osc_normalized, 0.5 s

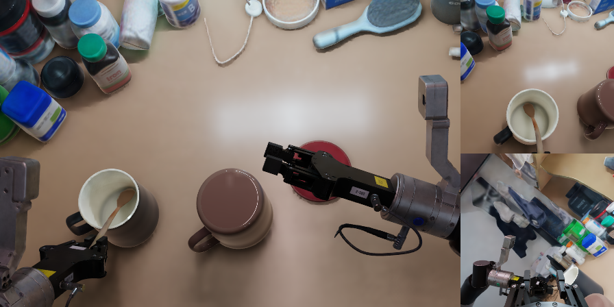R 374 -61 214, 53 80 27, 62 -15 -77, 37. L 374 201 121, 46 -32 -83, -45 -89 10, 10. Camera 139 -44 884, 36 5 -93, -28 -95 -16

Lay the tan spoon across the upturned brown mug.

[0.000, 0.000, 0.000, 0.000, 0.000, 0.000, -0.08, -0.169, 0.069, 0.485, -0.048, -0.063, -0.119, 1.00]
